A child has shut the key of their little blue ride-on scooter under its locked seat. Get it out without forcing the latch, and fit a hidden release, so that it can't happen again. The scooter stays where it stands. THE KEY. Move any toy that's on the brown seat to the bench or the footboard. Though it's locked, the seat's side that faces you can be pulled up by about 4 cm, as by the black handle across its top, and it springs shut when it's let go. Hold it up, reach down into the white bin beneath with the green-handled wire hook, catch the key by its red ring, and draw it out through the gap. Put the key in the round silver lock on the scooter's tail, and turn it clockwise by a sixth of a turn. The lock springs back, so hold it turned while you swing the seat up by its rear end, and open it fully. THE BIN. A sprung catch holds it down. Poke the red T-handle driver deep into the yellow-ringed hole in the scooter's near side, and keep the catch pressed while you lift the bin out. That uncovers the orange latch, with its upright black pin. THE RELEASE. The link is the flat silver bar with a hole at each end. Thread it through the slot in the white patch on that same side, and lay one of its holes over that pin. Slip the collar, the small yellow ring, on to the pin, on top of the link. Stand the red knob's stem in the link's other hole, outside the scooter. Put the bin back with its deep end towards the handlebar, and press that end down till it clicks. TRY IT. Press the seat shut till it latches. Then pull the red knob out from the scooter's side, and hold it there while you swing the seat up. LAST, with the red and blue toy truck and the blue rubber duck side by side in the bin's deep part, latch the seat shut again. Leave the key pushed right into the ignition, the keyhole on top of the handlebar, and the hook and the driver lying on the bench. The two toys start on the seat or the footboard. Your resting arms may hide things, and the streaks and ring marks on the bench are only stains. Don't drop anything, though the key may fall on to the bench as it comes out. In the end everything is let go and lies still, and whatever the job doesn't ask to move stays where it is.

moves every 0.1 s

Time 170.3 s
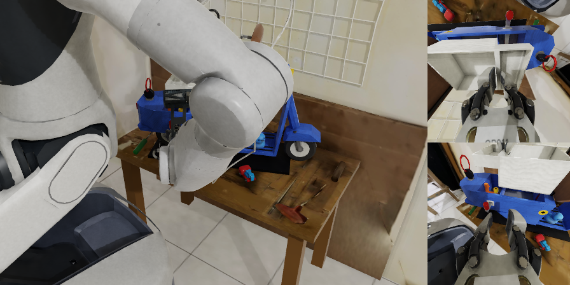C533 R478629474495523597600499505029e504555366 L479615505499600500402499521008e430494526

L501505500e505498492
L501503502
L503503502
L502502500
hold
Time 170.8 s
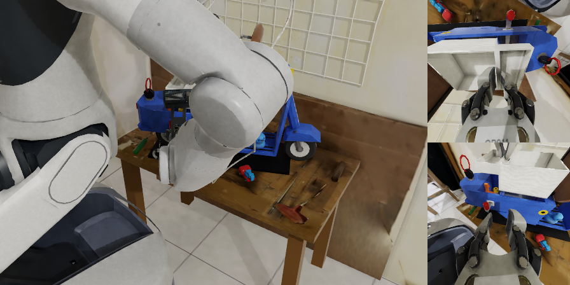C533 R478629474495523597600499505029e504555366 L479617505499600500402499521008e432494524

hold
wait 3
L502501500
L502503500499499499493
L501506500
L499507501
